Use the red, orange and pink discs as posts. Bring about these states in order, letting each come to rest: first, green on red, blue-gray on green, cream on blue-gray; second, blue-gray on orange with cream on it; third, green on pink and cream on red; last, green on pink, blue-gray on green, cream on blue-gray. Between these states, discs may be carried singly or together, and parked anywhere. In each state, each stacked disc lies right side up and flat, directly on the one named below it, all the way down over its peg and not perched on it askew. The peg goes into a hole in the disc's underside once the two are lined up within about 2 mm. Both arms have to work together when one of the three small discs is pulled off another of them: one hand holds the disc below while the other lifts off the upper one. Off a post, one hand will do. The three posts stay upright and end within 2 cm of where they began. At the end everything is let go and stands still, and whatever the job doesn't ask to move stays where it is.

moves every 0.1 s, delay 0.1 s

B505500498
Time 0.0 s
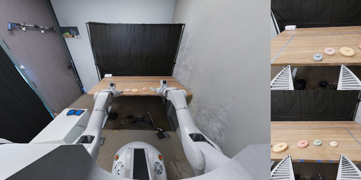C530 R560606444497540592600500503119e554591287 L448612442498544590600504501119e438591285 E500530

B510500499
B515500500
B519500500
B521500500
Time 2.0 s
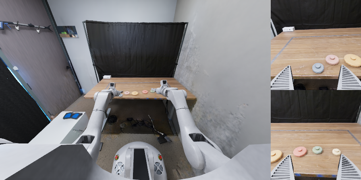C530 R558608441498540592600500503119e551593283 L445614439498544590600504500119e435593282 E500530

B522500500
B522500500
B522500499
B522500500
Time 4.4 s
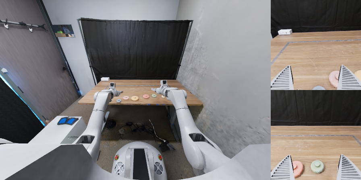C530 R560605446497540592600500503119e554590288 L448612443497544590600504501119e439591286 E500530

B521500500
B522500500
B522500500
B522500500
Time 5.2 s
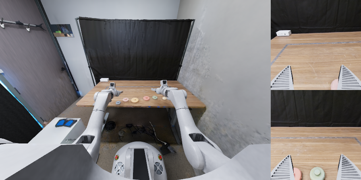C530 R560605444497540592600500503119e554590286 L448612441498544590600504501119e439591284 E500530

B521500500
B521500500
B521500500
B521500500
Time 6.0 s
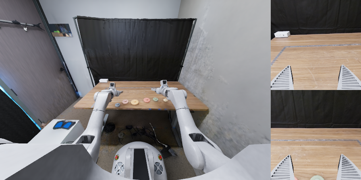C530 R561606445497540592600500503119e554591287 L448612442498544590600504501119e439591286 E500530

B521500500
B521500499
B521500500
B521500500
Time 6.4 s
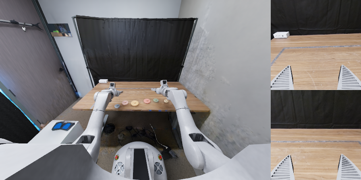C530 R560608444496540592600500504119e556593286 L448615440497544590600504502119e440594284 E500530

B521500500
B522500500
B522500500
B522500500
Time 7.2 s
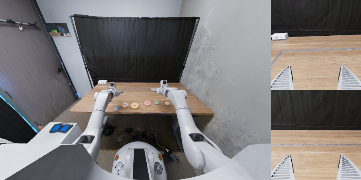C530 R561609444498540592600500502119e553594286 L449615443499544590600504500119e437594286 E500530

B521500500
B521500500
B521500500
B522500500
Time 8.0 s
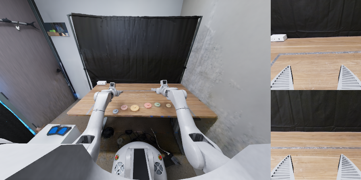C530 R561607443498540592600500502119e554592285 L449613442498544590600504500119e438592285 E500530

B507500500
hold
hold
hold
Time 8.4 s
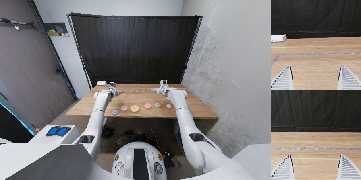C529 R559606443498540592600500503119e552591285 L446612441498544590600504500119e436591284 E500530

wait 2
R501505494500497500500 L500503492500502500500
R502511488499495500500 L499506483499504500500
R505519479498492499491 L497513471498508500491
R506525473497489499491 L496518462498510500491
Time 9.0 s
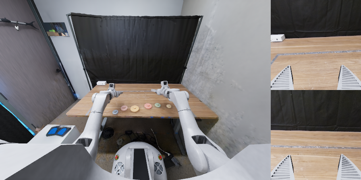C529 R558608440492541591600500508116e556593283 L447613437503544590600503496116e433593280 E500530

R510533466497486498487 L494523452498512500488
R511537461497484498491 L495526445497513500492
R512539459496484498488 L494526442497514501487
R511539459496484498492 L496526441498515501491
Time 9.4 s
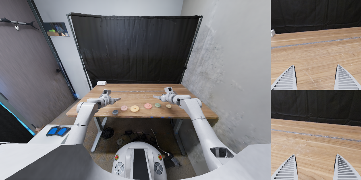C529 R560621427474545586596500529097e570597273 L445621418519546587598502478099e421594263 E500530

R510534465496487498491 L495526442498515501488
R509528471497489498495 L497527443497515500492
R506519479498492499495 L497523451497512500491
R506514485499494499500 L498520458498510500495
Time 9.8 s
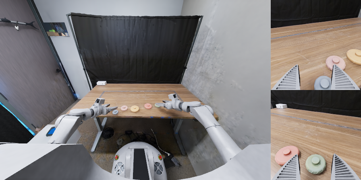C529 R563634413459550577588500547084e583597265 L443631394537549579590501457081e408589244 E500530

R503507492500497500500 L499515469499508500495
R503502497 L499511478499505500500
L500505489
L501502496
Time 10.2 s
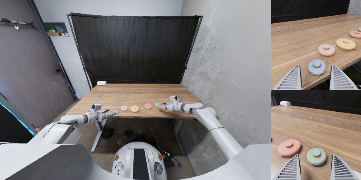C529 R563636411457550575587500550082e585596264 L443635386543550575587500450076e405586237 E500530

hold
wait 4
R498502505
R496505509
R491508513
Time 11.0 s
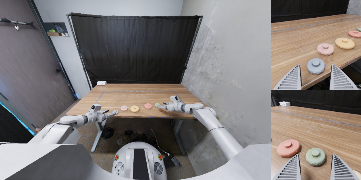C529 R563636412457550575587500550082e585596265 L443636385544550575587500450076e405586236 E500530

R491510517
R493509516
R494507514
R494507511
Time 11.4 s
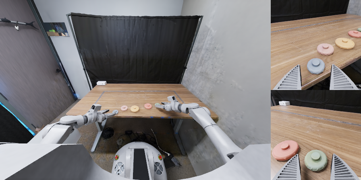C529 R561640417456549575587501550082e582596269 L443636385544550575587500450076e405586236 E500530

R494507510
R495507508
R496507507
R497505505500500498467
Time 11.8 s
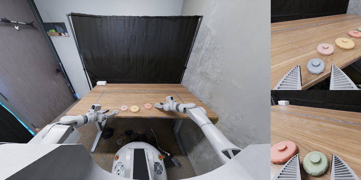C529 R559642420456549575587501550082e581595272 L443636385544550575587500450076e405586236 E500530

R498502503500500498467
R499501501500500499486
R498501501499500499488
R498501501499500499489
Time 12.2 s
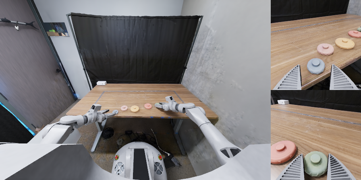C529 R559643421457550575587500550061e580595273 L443636385544550575587500450076e405586236 E500530

R499501501500500500489
hold
hold
R500498500
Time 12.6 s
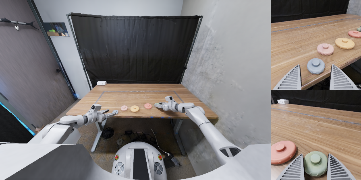C529 R558643421457550575587500550061e580595273 L443636385544550575587500450076e405586236 E500530

R500496499
R499487498
R498480497
R494478492500493500490
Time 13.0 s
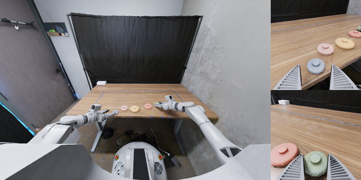C529 R557638421457550575587499550061e582594274 L443636385544550575587500450076e405586236 E500530

R488479487500485500490
R487482487500483500490
R488485489500484500490
R492494493501490500490
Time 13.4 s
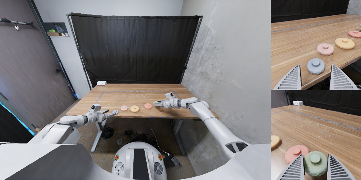C529 R551633414442551563573500568061e587592276 L443636385544550575587500450076e405586236 E500530

R496501497501496500490
R496503497
R497500498
R498499499
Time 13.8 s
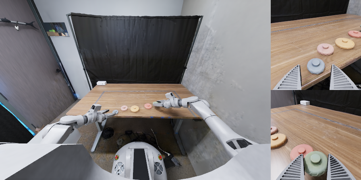C529 R550633414440551562571499570061e588590278 L443636385544550575587500450076e405586236 E500530

R498499499
R498499499
R498499499
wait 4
R493500501
R486500501
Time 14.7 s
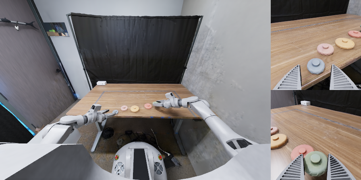C529 R549633414439550561571499571061e588591278 L443636385544550575587500450076e405586236 E500530

R477500503
R472501504
R471501504
R473501504
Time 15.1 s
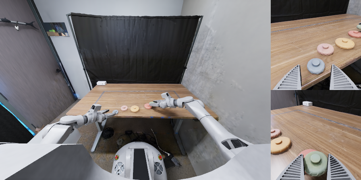C529 R540633414439550561571500571061e585592278 L443636385544550575587500450076e405586236 E500530

R480502504
R485502503
R493503503
R497504502
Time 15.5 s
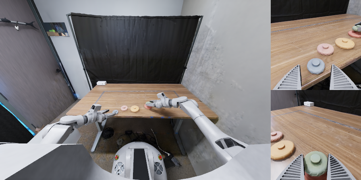C529 R531634415438550561570500571061e581593279 L443636385544550575587500450076e405586236 E500530

R501505502
R501504502
R502504502
R502504502
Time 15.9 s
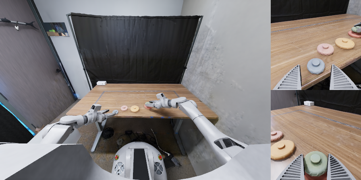C529 R530635415439550561571500571061e580593279 L443636385544550575587500450076e405586236 E500530

R502505502
R501505501
R501505501
R502506501
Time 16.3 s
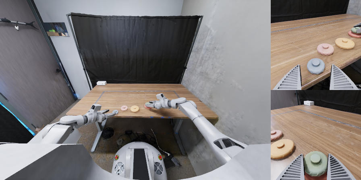C529 R530636415439550561571500571061e580593279 L443636385544550575587500450076e405586236 E500530

R502508501
R502510500
R502509500
R502508499
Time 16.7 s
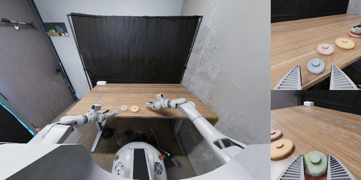C529 R530637416438549562571500571060e579593279 L443636385544550575587500450076e405586236 E500530

R502507499
R502507499
R502507498
R502507498
R502507499
R502507499
R502504498
R503501497
R503502498
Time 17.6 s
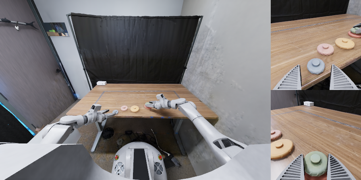C529 R530637416439549562571499571060e579593279 L443636385544550575587500450076e405586236 E500530

R504503501
R503503502
R501503502
R499502500
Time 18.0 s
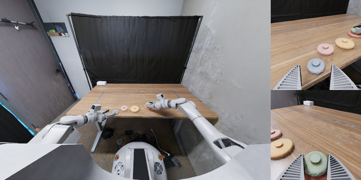C529 R531637416439550561571500571060e579593279 L443636385544550575587500450076e405586236 E500530

R498502499
R500503498
R502505496
R504505497
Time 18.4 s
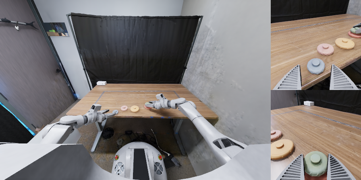C529 R530637416439549562571499571060e579593279 L443636385544550575587500450076e405586236 E500530

R506505499
R505506500
R504507501
R504506501
